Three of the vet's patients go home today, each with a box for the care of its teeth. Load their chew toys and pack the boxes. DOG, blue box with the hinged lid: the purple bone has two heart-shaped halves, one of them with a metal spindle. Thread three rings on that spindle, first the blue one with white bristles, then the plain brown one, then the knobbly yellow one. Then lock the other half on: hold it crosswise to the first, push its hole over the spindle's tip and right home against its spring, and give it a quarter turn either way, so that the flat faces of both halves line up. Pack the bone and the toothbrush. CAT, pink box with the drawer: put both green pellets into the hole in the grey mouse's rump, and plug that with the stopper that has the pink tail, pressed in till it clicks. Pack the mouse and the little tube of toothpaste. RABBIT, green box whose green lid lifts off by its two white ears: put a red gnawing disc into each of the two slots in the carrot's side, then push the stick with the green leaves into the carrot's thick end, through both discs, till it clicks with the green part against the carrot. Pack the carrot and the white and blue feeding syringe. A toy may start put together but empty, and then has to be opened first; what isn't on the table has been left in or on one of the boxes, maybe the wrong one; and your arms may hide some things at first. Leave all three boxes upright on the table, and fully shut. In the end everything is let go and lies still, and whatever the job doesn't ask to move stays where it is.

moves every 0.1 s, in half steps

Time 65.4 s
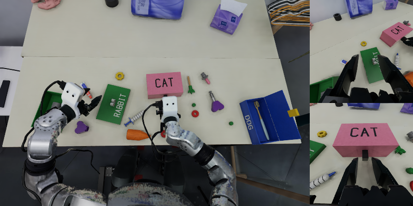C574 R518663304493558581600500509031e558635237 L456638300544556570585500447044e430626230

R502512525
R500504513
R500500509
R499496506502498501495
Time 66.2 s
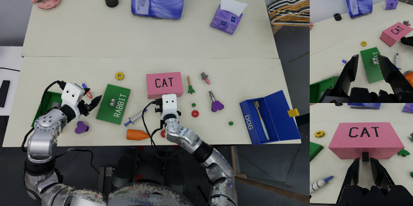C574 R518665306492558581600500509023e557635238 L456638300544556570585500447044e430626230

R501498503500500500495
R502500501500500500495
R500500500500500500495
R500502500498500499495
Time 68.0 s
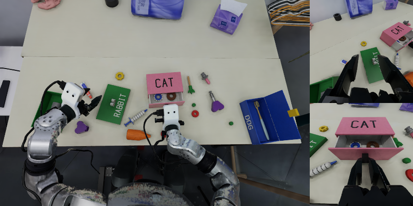C574 R519664295492558581600500509014e561637232 L456638300544556570585500447044e430626230

R501500470
R500500471
R501500470
R500500480
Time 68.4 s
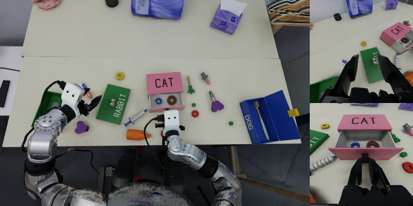C574 R519664291493558581600500509014e563637229 L456638300544556570585500447044e430626230

R501500483
R501500483
R500500480
R501500483
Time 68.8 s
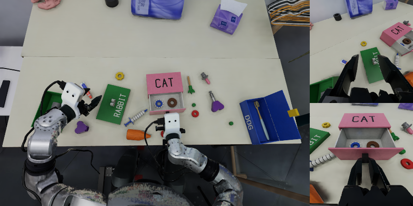C574 R520664288492558581600500509014e563638227 L456638300544556570585500447044e430626230

R500500485
R500500485
R499500488
R499500493
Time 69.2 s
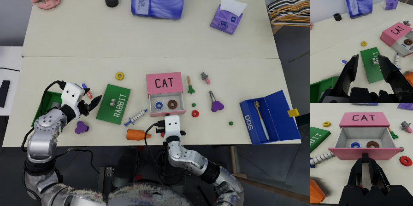C574 R520664287492558581600500510014e564638226 L456638300544556570585500447044e430626230

hold
hold
hold
hold
hold
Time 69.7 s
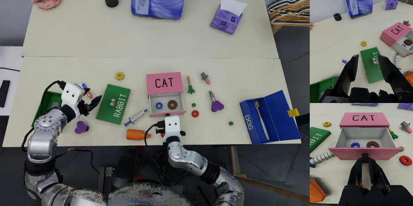C574 R520664286493558581600500509014e564638226 L456638300544556570585500447044e430626230

hold
hold
hold
R500500500500500500519 L509502500500508504500
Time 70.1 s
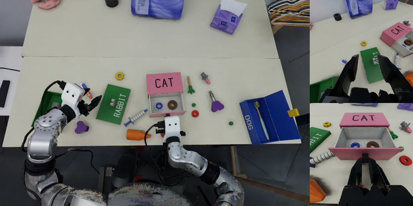C574 R520664286492557581600500509017e564638225 L456638300544556570585500447044e430625230

R500500500500500500519 L518506499498514508500
R502498492500500500512 L532512497497524516500
R502494486 L540514499494530522500
R505486476 L543518498494532528500
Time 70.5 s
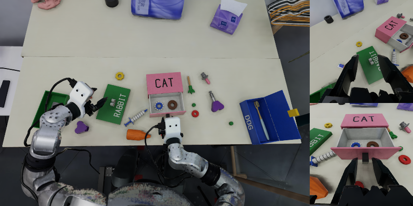C574 R520663285492557582600501509033e565637224 L462639299549561562575507434044e429622233

R505482469 L544520496492534527500
R527486464496494500506 L544524496492534527500
R551492466493486501506 L544524496492534527500
R570496482490484502509 L537524497493530525500
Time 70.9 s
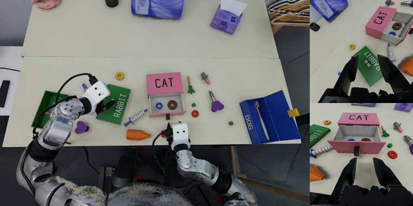C574 R527662279490559580599498513040e572633220 L471642299551571549557514419044e429616240

R568494496489484504507 L530522496494526523500
R567496507487484505500 L525520498493522521500
R569496518482488501507 L525516498495520520500
R573498529478494499506 L522516499495520520500
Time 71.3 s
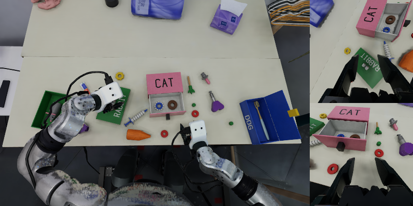C574 R540661280483566574597499523049e581620216 L477644298549578538542518411044e431613246

R574498536476496495500 L521516498495520520500
R556502526481498498500 L513512501496512514500
R559502525482498496506 L514512502497514512500
R568500529480498495506 L521510503498516514500
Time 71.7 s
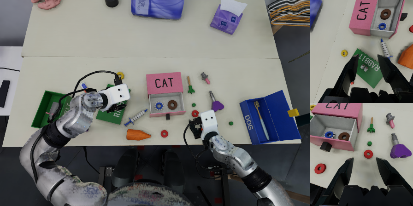C574 R549661285482574565596500527054e583614219 L480646297546583531530518406044e433611250

R585494539477498492500 L527508504499522517500
R563500525483502494500 L516508503499514513500
R568504520481502493506 L517512501498516514500
R572502526479498493506 L527510504497520516500
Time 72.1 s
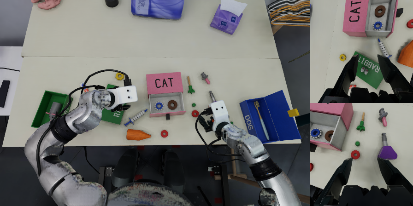C574 R559661290482581556595500530060e583610224 L484648296542588524517518403044e437609255

R575496532480500491500 L531506505499522517500
R573500523479502493500 L529512504497524521500
R569502518481502493500 L533514504497528525500
R558498518485502493500 L540512505496532527500
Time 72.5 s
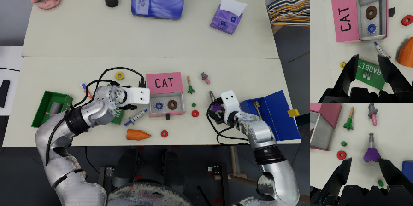C574 R569661294484587546594499533062e581607231 L491649296535593515498516401044e444607261

R549498514489502495500 L538514504496532529500
R532496508495504497500 L537516506496532529500
R521494507 L539514507497534530500
R510490507 L539512507497534530500
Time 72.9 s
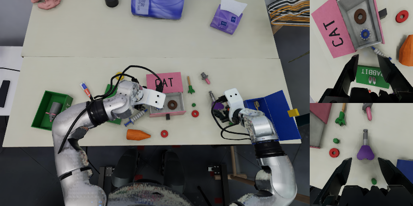C574 R573663294486590541594499534062e579607234 L497652295523597505477510403044e453605267

R507488508 L538510509498534528500
R506488507 L538510509498532528500
R507488508 L533508511499530526500
R506490507 L523502513502520519500
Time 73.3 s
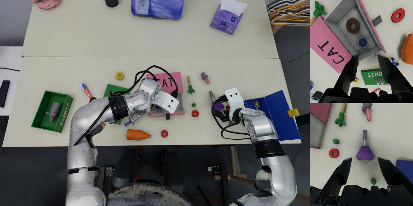C574 R573662295486590542594499533062e579606234 L505655295507600498454501411044e466603270

R505492504 L516500512501516516500e542474504
R501494503 L519498511502516514500e543474502
R499496502 L522498506499514511500
L517502506499512511500
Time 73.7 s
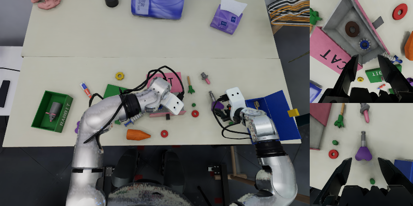C574 R574661295487589543595499532062e579606234 L508656296498600497445497416044e473601270

L515496507501508507500
L516494508501510507500
L516494508501510507500
L518494508502510510500e537482495
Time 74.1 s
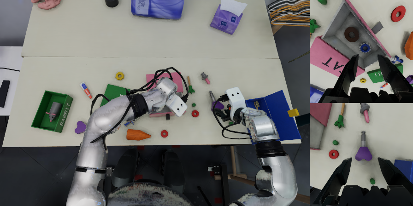C574 R574661295486589543595499532062e579606234 L510657295494600495440493420044e477602270

L508492510504506506500e526480496
L505492509
L501494507
L503490508
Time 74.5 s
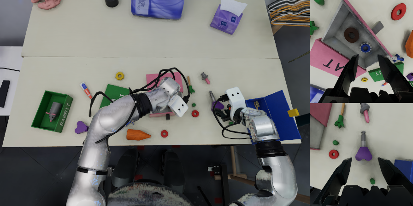C574 R574661295486589543595499532062e579606234 L511657296490599496438491422044e480600270

L506490507
L505490509
L504492506
L501496503
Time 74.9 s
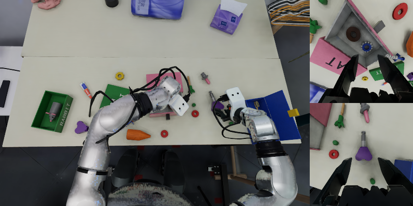C574 R574661295486589543595499532062e579606234 L511656296491600497438492422044e480599270

hold
hold
hold
hold
R499508502 L500510500
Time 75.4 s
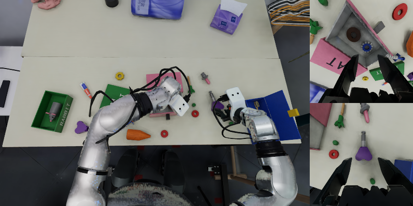C574 R574661295486589543595499532062e579606234 L512656296491600498438492422044e480599270

R497516501 L500522500
R497526503 L498536499
R497534501 L496542500498498499500
R499532502 L496538500
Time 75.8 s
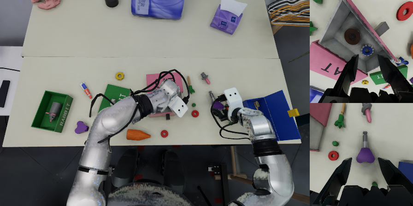C574 R572664296485589544595500532062e579608235 L512661296492600497438492422044e481602269

R502528501 L496530500
R503526499 L496526500
R503526497 L496524500
R503526497 L496524500
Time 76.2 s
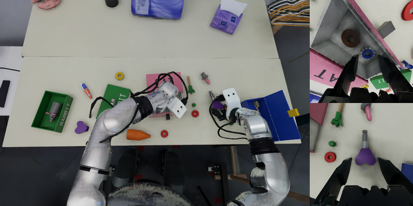C574 R572667297485589544595500532062e578610235 L512665296493600496439492421044e481604269

R502524496 L496522500e508504497
R502522496 L496520500e510504498
R502522496 L496518498
R503518495 L498512499
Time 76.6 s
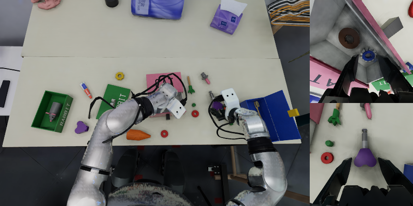C574 R573669298486589544595500531062e577611236 L511668296492600498438493422044e482605269

R503514495 L498508499
R501512494496498498493 L496508498
R501512494496498498493 L496508498
R501510494 L497506497
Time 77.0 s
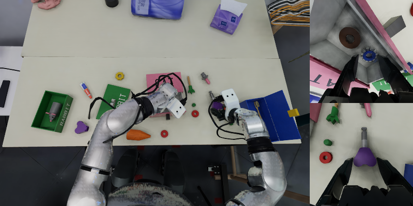C574 R573669297486589544595500532055e577611236 L511668297492600498438493422044e482605269

R500508496 L497506497
R500508496 L497504497
R500506496 L499504497
R501504498500500500460 L499502497497500501460
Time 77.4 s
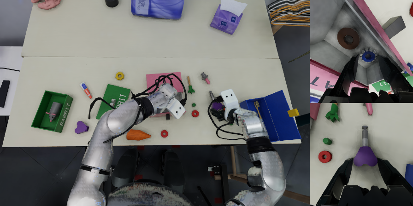C574 R573670297486589543595499532053e577611236 L511669296492600497438492422041e482605269

R500502500500500500460 L498502499497500501460
R500502500500500500460 L499500502500500500463
R501502498500500500460 L500500500500500500463
R500500500500500500460 L500500500500500500463
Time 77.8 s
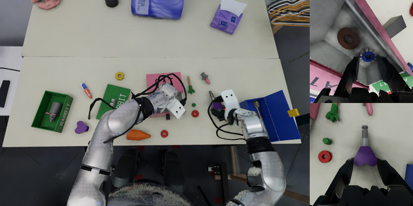C574 R573670297486589543595499532051e577611236 L511669296492600497439492422038e482606269

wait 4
R501490498 L500486500
R499480497 L500472500
R498462495 L504448500
R498442499 L509428500
